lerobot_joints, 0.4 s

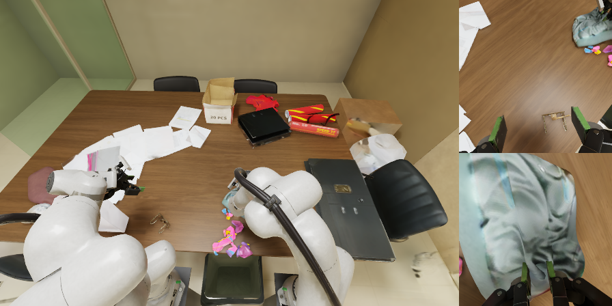R joints 55 30 -23 -138 12 170 -38, 459 -90 83, 15 -10 -98, 87 -46 18, 25. L joints 37 -29 4 -156 -45 125 108, 372 456 373, 47 -39 -79, -63 -78 0, 88. Camera -91 -12 1187, 63 4 -77, 6 -100 -1
{"right_j1.pos": 54.8, "right_j2.pos": 29.7, "right_j3.pos": -23.4, "right_j4.pos": -138.3, "right_j5.pos": 11.8, "right_j6.pos": 170.1, "right_j7.pos": -38.1, "right_grip.pos": 29, "left_j1.pos": 37.1, "left_j2.pos": -29.2, "left_j3.pos": 3.7, "left_j4.pos": -155.7, "left_j5.pos": -44.9, "left_j6.pos": 124.7, "left_j7.pos": 107.8, "left_grip.pos": 100}

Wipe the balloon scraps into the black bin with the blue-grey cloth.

{"right_j1.pos": 49.2, "right_j2.pos": 30.5, "right_j3.pos": -14.2, "right_j4.pos": -135.2, "right_j5.pos": 3.2, "right_j6.pos": 172.6, "right_j7.pos": -55.2, "right_grip.pos": 0, "left_j1.pos": 37.1, "left_j2.pos": -29.2, "left_j3.pos": 3.7, "left_j4.pos": -155.7, "left_j5.pos": -44.9, "left_j6.pos": 124.7, "left_j7.pos": 107.8, "left_grip.pos": 100}
